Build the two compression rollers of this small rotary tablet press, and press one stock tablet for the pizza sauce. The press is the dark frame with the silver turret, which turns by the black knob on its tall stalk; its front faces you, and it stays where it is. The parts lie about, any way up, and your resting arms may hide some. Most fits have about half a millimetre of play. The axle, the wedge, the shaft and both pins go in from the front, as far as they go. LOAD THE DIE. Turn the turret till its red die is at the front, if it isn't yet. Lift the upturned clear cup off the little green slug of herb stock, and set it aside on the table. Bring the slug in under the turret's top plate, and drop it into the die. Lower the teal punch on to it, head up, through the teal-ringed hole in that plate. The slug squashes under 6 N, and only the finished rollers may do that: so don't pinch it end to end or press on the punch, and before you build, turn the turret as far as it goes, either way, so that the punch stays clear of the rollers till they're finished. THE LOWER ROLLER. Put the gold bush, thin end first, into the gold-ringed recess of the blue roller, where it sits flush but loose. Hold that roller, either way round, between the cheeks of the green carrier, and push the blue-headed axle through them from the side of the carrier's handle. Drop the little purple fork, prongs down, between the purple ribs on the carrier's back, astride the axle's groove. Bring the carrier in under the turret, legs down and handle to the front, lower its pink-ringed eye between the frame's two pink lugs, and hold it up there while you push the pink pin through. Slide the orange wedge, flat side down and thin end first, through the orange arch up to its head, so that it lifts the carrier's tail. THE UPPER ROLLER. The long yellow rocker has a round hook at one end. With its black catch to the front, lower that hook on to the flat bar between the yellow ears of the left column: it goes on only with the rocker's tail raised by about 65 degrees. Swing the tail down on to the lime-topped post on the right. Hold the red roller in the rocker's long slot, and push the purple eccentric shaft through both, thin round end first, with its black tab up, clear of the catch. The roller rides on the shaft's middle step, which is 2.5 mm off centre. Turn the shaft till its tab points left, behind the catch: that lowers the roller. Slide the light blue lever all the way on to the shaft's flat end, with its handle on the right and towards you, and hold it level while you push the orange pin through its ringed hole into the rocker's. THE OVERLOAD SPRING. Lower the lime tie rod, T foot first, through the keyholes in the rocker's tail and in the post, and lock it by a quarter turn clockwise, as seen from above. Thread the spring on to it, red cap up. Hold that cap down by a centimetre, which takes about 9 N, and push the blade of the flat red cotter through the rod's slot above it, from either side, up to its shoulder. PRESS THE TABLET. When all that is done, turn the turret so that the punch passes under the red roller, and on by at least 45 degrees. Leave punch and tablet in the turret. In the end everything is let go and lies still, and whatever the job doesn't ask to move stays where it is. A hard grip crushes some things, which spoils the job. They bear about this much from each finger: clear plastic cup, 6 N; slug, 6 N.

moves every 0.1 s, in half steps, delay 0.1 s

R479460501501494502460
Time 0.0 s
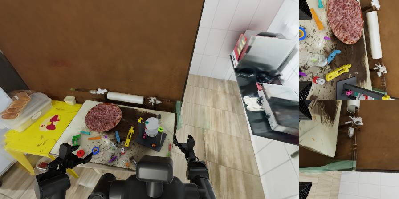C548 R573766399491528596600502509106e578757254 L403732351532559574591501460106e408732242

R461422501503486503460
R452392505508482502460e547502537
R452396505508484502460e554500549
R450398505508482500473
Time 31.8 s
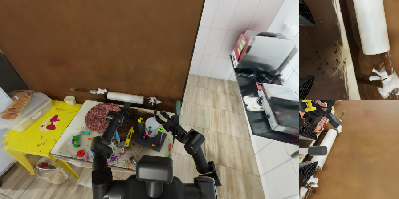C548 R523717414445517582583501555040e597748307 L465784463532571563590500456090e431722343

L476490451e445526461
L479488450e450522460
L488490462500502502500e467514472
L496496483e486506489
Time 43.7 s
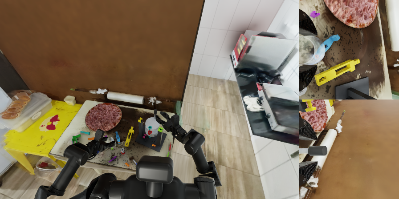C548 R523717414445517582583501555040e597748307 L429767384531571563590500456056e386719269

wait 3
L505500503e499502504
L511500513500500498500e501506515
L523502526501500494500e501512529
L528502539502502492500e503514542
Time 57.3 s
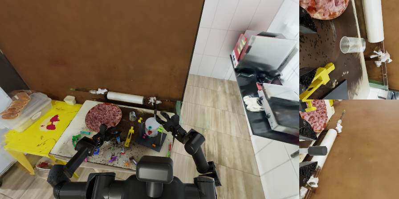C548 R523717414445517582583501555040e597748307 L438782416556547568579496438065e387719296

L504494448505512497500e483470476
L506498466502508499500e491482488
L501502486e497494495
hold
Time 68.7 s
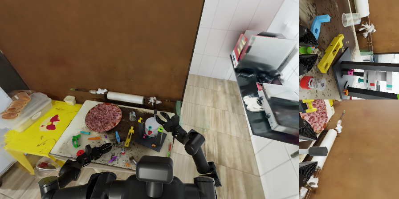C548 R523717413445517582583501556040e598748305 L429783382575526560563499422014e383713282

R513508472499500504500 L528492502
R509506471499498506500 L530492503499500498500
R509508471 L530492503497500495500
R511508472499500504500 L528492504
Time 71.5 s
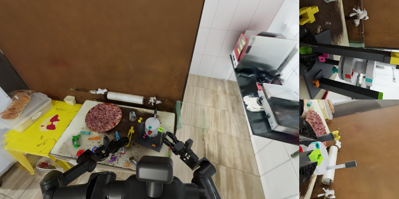C548 R533730378437506577577519561040e605746253 L465770389577524559563488423014e383713286

R506520483 L523490505
R504520484499500504500 L523490505
R502522484 L525490506500502500500
R500528482499498504500 L530486505
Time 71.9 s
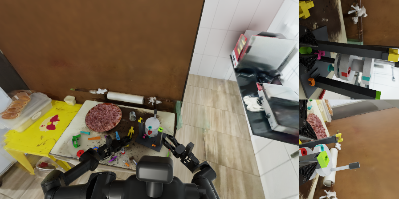C548 R533734375436504577576521562040e604744246 L470769390578523558562487423014e384715286

R498526481501496504500e502486476 L529486507
R500528482 L529486507501502502500
R499530479499498504500 L529486507
R499528479 L529486507
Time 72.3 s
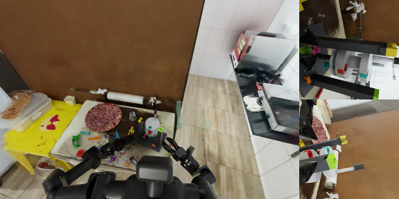C548 R533738371434502575574522564040e604742241 L475766391578524558561488422014e385716288

R499524485499498504500 L524490503
R497522487 L523490505500502500500
R494526488501498502500 L525488506
R493528486 L529486507502504500500
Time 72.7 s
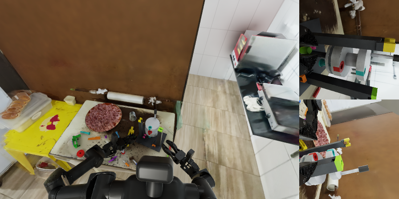C548 R533743368433500574572523565040e602741238 L480765392578525557561488422014e386719289

R493530486499498504500 L529486507
R493528486501496504500 L529486507504502501500
R493530486 L529486507
R493530486500498502500 L532488505501502502500
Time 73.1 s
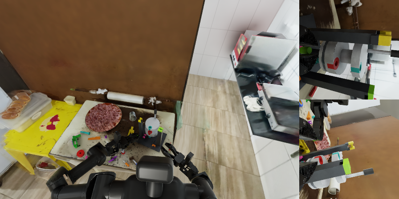C548 R532748365432498573570523567040e600741236 L485763393579524556560489420014e387721291

R494522490 L523490505
R493522496501498502500 L523486505
R488522497501496502500 L525490506502502500500
R484526500501496502500 L530486505504502501500
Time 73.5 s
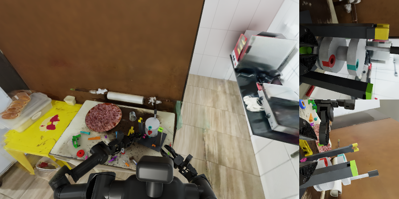C548 R530753363430496572569524568040e598741236 L490761394579525556559490420014e389724293

R484524500 L529486507503502503500
R484526500501496502500 L529486507
R485526501 L529486507504502501500
R487526501502498500500 L527488506503502503500
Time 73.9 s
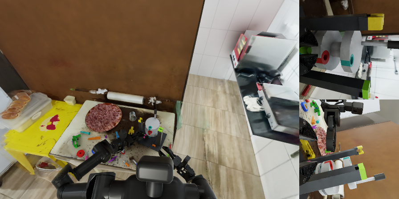C548 R527758363428495570567524571040e596744238 L495759396579525555559493419014e391726295

R488518499501498502500 L524490503
R487516501501498502500 L521488505504502501500
R489516504502498500500 L521490505
R489516504502496500500 L519490505501502502500
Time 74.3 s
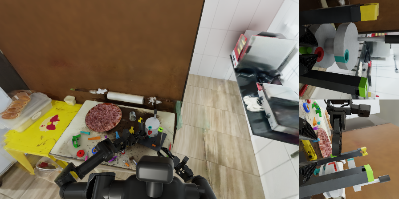C548 R525762363427494568566523572040e594746239 L500757396580525555558495419014e393728297

R489514504 L518490504
R489512504 L516490504504502501500
R489510502 L516494504
R491508502501498502500 L514494503
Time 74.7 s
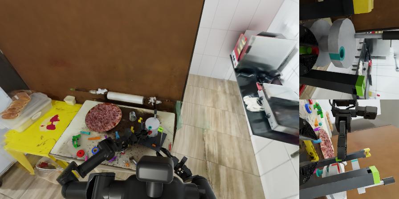C548 R523765364426493567564523573040e593748241 L503756397580526554557497418014e395730299

R493508503 L512494503
R493508503 L511494505501500502500
R493506503 L512494503
R494506501502498500500 L510494502
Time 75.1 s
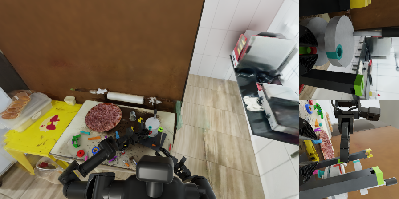C548 R522767364426492567564523574040e592749242 L505755397580526554557497418014e396731300

R494506501e507502512 L510494502
R495506503e508502510 L510494502
R496504501 L510494502502500500500
R496504501 L508496502
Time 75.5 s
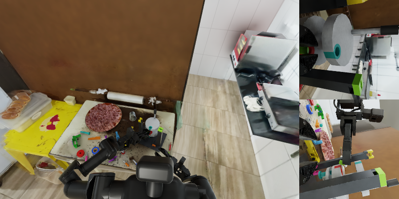C548 R521768365425492566563522574040e592749244 L506755398580526554557498418014e396731301

R496504501 L508496502
R496504501 L508496502502502500500
R496504501502498500500 L508496502
R496504501 L508496502
